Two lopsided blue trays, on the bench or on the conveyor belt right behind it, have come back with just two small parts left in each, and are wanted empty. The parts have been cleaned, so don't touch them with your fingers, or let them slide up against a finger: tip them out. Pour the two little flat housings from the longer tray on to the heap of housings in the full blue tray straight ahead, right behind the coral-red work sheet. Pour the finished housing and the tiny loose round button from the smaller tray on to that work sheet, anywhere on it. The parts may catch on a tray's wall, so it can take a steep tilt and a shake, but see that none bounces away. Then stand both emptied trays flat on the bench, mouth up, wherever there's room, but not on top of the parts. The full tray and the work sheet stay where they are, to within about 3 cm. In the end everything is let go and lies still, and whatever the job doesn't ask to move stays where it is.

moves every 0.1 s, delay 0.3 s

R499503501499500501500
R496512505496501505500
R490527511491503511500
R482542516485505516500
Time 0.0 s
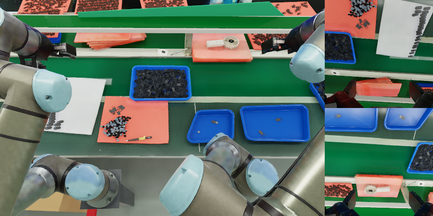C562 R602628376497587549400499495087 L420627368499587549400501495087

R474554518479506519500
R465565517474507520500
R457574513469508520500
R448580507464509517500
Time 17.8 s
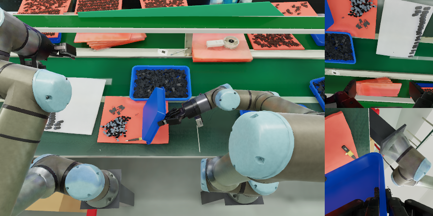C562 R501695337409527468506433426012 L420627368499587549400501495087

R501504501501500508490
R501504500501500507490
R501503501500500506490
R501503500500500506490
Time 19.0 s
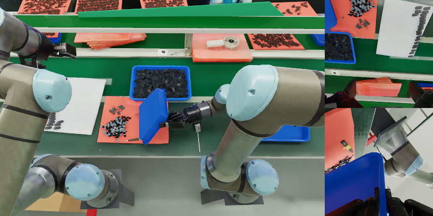C562 R501699336405506469521438424012 L420627368499587549400501495087

R500502500501500503490
R500502500500500503490
R500502500500500503490
R501503500500500503490
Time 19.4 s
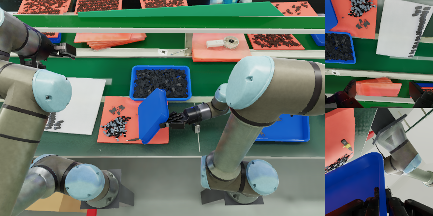C562 R502699337405501469525440424012 L420627368499587549400501495087

hold
hold
hold
hold
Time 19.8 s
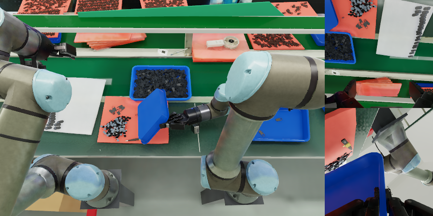C562 R502700336405498469527441424012 L420627368499587549400501495087

R500487500498500492490
R500474500497500483490
R500464500497500477490
R500465499497500477490
R500468499497500477490
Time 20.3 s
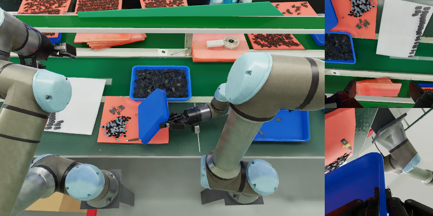C562 R502700337405498469526440424012 L420627368499587549400501495087

R500468499497500476490
R500470500497500476490
R500471500497500477490
R501474500497500477490
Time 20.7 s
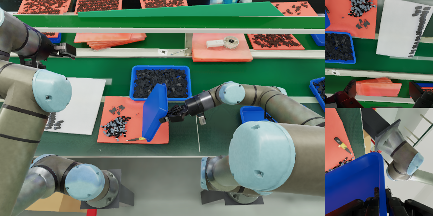C562 R502686337409528468505432426012 L420627368499587549400501495087

R501475499497500477490
R501476499497500477490
R501477500498500477490
R500486500499499485490
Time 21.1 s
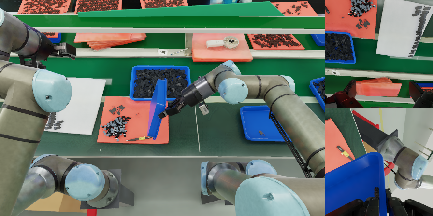C562 R502676337422553467484432429012 L420627368499587549400501495087

R500494500500499493490
hold
hold
hold
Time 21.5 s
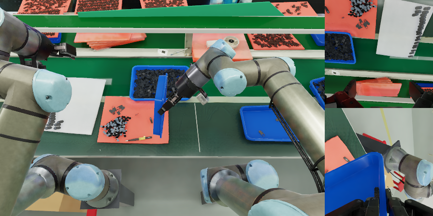C562 R503669336437569466468437429012 L420627368499587549400501495087

R500500501499501500490
R502503503496502497490
R504508505492504494490
R507513508487506490490
R509517510484508487490
R511520513481509484490
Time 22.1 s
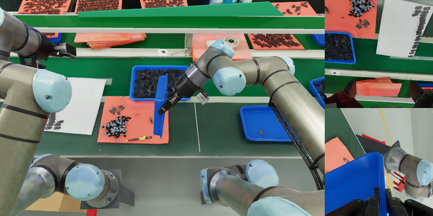C562 R503670337438570465466435432012 L420627368499587549400501495087

R513525515479510481490
R515528516478511478490
R517531517477512475490
R518533517477512473490
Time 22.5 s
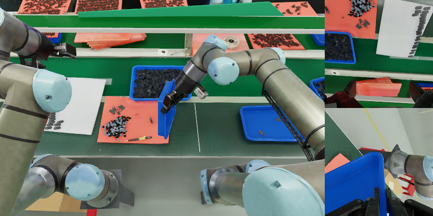C562 R506675340445572458451431446012 L420627368499587549400501495087

R519535517477513472490
R519537516479512471490
R520538516481512470490
R519538515482510469490
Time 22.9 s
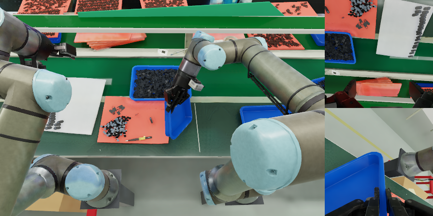C562 R512687348462573443422442477012 L420627368499587549400501495087

R520537515484509469490
R518536513486508471490
R518534512488507473490
R515531510490506475490
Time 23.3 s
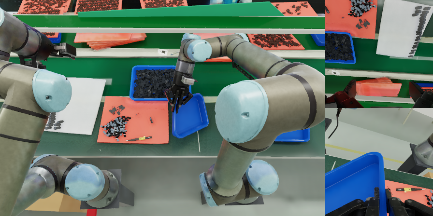C562 R519700354481570431404474500012 L420627368499587549400501495087

R514527508492504478490
R511523506494503482490
R509517504496502487490
R505511503497501492490
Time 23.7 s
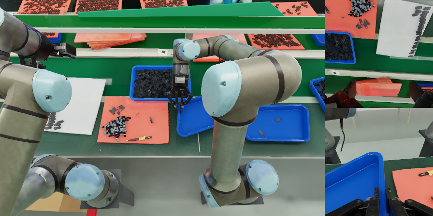C562 R525712358498563423401508509012 L420627368499587549400501495087

R502504501499501496490
hold
hold
hold
